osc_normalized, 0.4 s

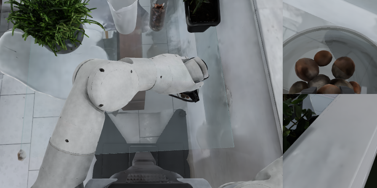R 563 -500 409, 72 41 -56, 50 -87 1, 79. L 358 -193 54, 2 -24 -97, -91 -41 8, 17. Camera 157 12 855, 22 0 -97, 0 -100 0

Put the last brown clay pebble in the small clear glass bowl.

[0.000, 0.000, 0.000, 0.000, 0.000, 0.000, -1.00, 0.000, -0.004, -0.011, 0.000, 0.000, 0.000, 0.90]
